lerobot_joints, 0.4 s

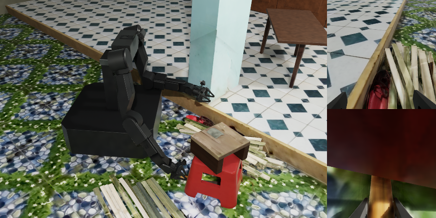R joints -13 19 -5 -26 -7 17 -11, 524 -419 19, 80 -5 -60, -6 -100 1, 26. L joints 15 -3 -10 72 5 -15 -7, 669 91 285, 90 -39 -18, -40 -92 1, 69. Torso joints 328. Base. Camera 525 -1715 1412, -9 82 -56, 99 11 0
{"right_j1.pos": -13.5, "right_j2.pos": 19.4, "right_j3.pos": -5.2, "right_j4.pos": -25.6, "right_j5.pos": -6.6, "right_j6.pos": 17.0, "right_j7.pos": -11.3, "right_grip.pos": 26, "left_j1.pos": 15.1, "left_j2.pos": -3.1, "left_j3.pos": -10.1, "left_j4.pos": 72.5, "left_j5.pos": 5.3, "left_j6.pos": -14.7, "left_j7.pos": -7.1, "left_grip.pos": 69, "t1.pos": 327.8, "forward.pos": 0.0, "left.pos": 0.0, "turn_left.pos": 0.0}

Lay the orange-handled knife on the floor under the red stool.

{"right_j1.pos": -14.2, "right_j2.pos": 19.4, "right_j3.pos": -5.2, "right_j4.pos": -25.6, "right_j5.pos": -6.6, "right_j6.pos": 17.0, "right_j7.pos": -11.3, "right_grip.pos": 0, "left_j1.pos": 15.1, "left_j2.pos": -3.1, "left_j3.pos": -10.1, "left_j4.pos": 72.5, "left_j5.pos": 5.3, "left_j6.pos": -14.7, "left_j7.pos": -7.1, "left_grip.pos": 70, "t1.pos": 327.8, "forward.pos": 0.0, "left.pos": 0.0, "turn_left.pos": 0.0}
